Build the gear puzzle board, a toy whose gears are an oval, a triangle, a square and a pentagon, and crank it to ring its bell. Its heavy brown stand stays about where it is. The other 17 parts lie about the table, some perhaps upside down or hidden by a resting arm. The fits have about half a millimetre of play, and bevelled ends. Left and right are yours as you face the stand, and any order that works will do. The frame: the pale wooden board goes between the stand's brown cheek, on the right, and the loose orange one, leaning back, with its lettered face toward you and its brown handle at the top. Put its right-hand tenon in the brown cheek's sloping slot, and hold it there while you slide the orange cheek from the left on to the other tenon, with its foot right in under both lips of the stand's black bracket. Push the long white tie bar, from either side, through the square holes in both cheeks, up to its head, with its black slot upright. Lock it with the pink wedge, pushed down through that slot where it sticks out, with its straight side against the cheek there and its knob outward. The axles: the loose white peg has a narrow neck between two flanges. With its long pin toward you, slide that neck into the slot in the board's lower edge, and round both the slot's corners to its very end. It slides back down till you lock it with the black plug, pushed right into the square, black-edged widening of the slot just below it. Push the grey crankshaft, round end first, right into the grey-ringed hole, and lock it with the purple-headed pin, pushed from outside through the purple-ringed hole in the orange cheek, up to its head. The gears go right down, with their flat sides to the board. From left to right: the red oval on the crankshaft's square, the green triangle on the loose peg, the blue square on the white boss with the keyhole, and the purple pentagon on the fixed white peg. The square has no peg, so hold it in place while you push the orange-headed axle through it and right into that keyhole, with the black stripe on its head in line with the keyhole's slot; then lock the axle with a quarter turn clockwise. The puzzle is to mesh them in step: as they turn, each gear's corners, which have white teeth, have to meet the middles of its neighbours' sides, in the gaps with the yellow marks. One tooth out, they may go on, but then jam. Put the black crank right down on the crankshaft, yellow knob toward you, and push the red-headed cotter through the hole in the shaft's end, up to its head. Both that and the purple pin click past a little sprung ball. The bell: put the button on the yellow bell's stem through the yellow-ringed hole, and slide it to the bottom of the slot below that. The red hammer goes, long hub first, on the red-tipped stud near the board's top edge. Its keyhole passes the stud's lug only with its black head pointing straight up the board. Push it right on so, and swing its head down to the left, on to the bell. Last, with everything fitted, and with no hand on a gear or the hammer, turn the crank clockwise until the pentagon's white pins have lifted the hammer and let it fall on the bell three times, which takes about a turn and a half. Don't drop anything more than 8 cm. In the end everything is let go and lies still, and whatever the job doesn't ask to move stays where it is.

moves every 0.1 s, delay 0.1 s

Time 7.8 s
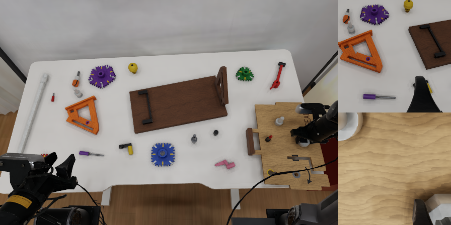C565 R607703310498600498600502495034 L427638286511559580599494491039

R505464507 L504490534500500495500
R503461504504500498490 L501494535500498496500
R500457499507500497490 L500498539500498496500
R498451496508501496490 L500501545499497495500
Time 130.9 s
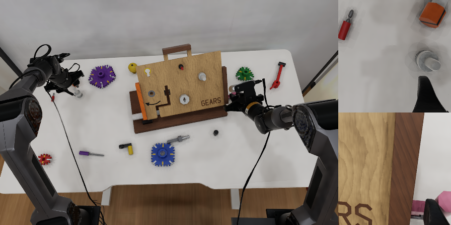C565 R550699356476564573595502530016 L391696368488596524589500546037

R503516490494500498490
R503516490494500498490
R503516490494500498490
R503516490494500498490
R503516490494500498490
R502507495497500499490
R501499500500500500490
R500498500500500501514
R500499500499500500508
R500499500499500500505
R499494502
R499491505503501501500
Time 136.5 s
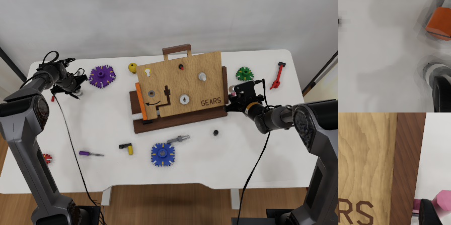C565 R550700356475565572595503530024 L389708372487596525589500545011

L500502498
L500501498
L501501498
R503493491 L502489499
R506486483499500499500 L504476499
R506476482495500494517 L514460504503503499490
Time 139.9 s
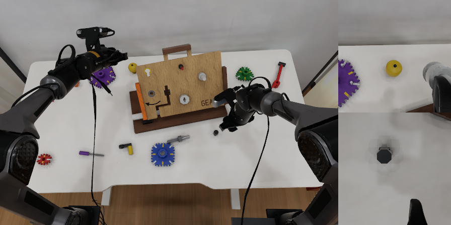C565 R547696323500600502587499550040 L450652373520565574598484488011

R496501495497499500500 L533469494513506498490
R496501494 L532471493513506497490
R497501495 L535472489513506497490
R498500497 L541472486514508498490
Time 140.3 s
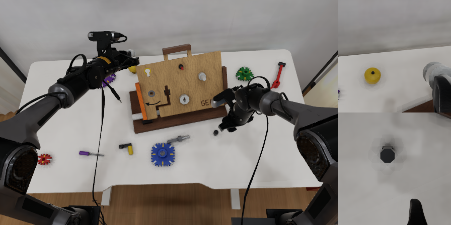C565 R546696322500600500586500550040 L460650369526558577596485479011

L532473490512506497490
L531472488512505497490
L533471484513506497490
L538471480514507497490
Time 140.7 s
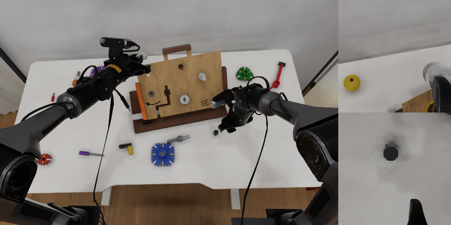C565 R546696322500600499586500550040 L471648363533551579594487470011

L529473486512505497490
L526476483512504498490
L527478478513504499490
L532479473515505500490
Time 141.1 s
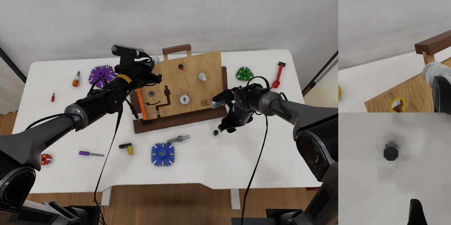C565 R546696322500600499586500550040 L480646356538544581592491462011

L523479481512503499490
L517487481511501502490
L513496478510499505490
L514504473510499508490
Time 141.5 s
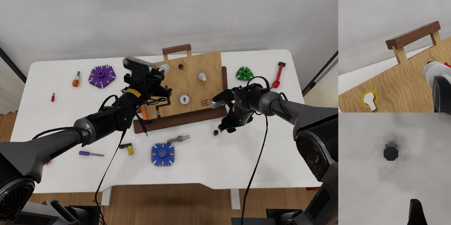C565 R546696322500600499586500550040 L487648347540539583590499457011

L510500481508499505490
L507506486506498506490
L506516488504498508490
L507526486503498512490
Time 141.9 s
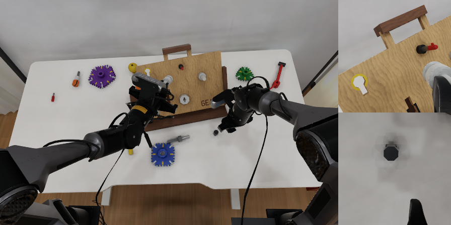C565 R545696322500600499586500550040 L489654340536538585590511457011

L505517491503498508490
L505518493502499508490
L505522494502499509490
L506529492501500511490
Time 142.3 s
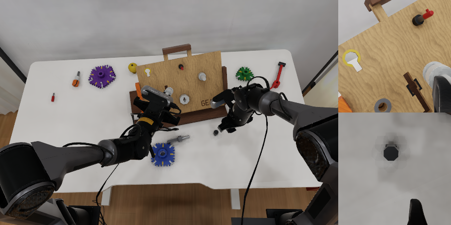C565 R545696322500600499586500550040 L489665336530542585588523458011

L505520494501500508490
L503520494501500508490
L502523493501500510490
L502530490501500512490
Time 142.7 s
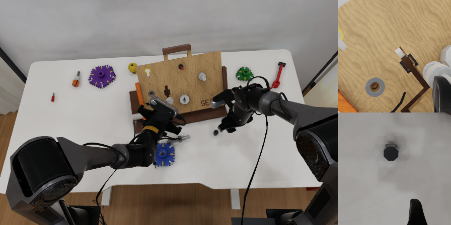C565 R545696322500600499586500550040 L489676333525547584583534456011

L502519493502500508490
L500518493502500509490
L498521491503500511490
L498524490502501512490
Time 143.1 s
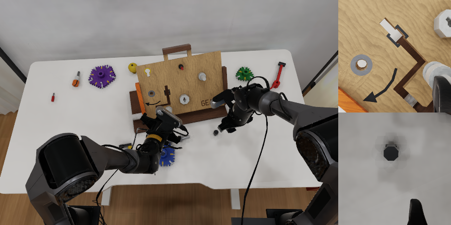C565 R545696322500600499586500550040 L488686329519551584577546455011

L496524490502501513490
L495521492503501512490
L496517494503501511490
L497512495503501508490
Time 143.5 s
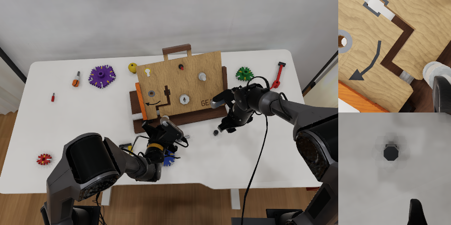C565 R545696322500600499586500550040 L485697325512553584566558453011

L498507501503501505490
L499504506503500504490
L500502508503500503490
L500500510504500502490
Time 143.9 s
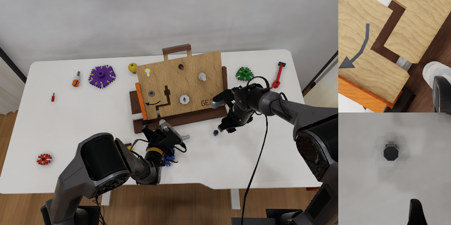C565 R545696322500600499586500550040 L482701325509554584561563452011

L502498511504500500490
L503497511504500500490
L505497511504501500490
L506496510504501500490
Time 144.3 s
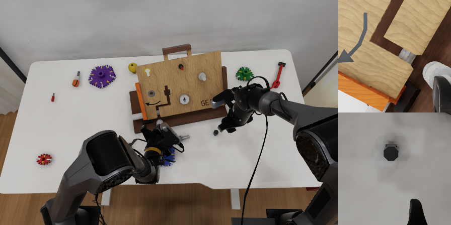C565 R545696322500600499586500550040 L480704326507554584558566453011

L507494509503500499490
L508492508503500498490
L508492507503500497490
L507492506503500497490
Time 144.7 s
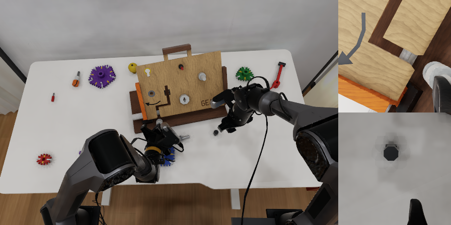C565 R545696322500600499586500550040 L479704327507554584557567453011

L507492506503500497490
L507493505503500497490
L505494504502500498490
L503496502
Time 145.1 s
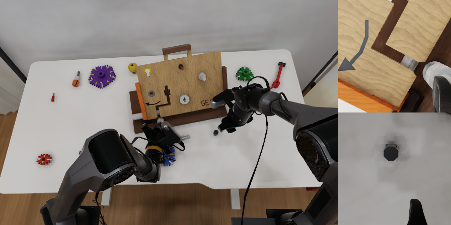C565 R545696322500600499586500550040 L481703328508552585558567454011

L501498501
L501498501
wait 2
L499500498
L498501495
L498502493
L497501494
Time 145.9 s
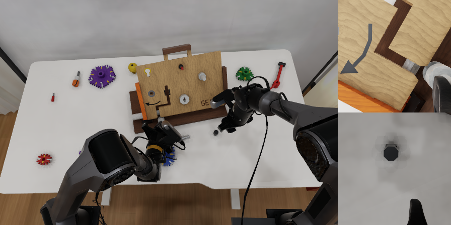C565 R545696322500600499586500550040 L481702328508551586559567455011

L497501496
L497500498
L497498500
L497499499
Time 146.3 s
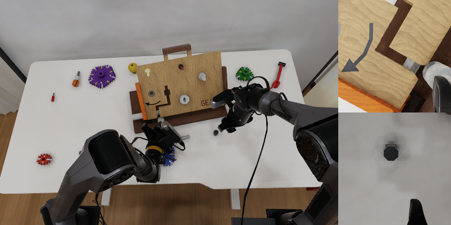C565 R545696322500600499586500550040 L481702328508551586559567455011

L497501498
L497502497
L497503497
L497503497
L497503497
L497503497
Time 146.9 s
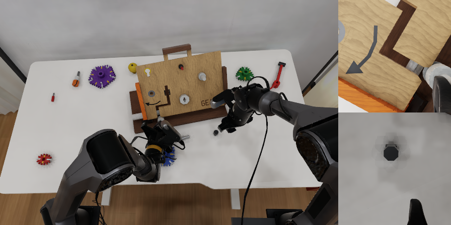C565 R545696322500600499586500550040 L481701328508550586559567455011

L498502498
L499502499
hold
hold
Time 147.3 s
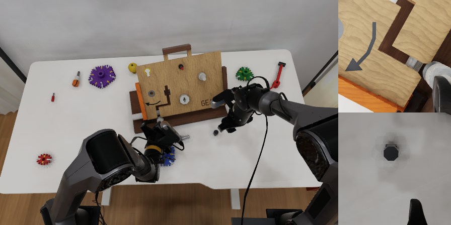C565 R545696322500600499586500550040 L480702328508551586558567454011

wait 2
L500500499
L499500499
L499498501
L499496502
L499495504
L499495504
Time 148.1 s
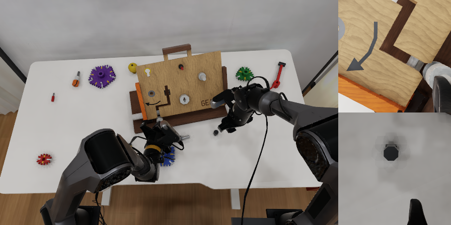C565 R545696322500600499586500550040 L480701328508551585558567454011

L499495504
L499495504
L499494505
L499494506
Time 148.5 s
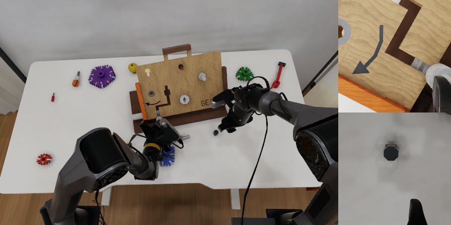C565 R545696322500600499586500550040 L480700329508552585558567454011

L499492507
L499490508
L499489509
L499488510503498499490
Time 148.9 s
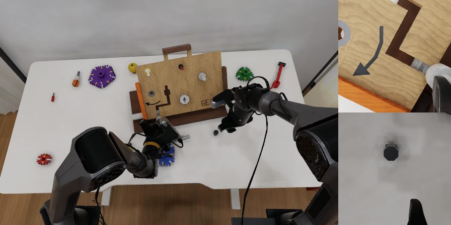C565 R545696322500600499586500550040 L480699329509554584557566452011

L499488510503498499490
L499490509
L499490509
L500489509500499499490
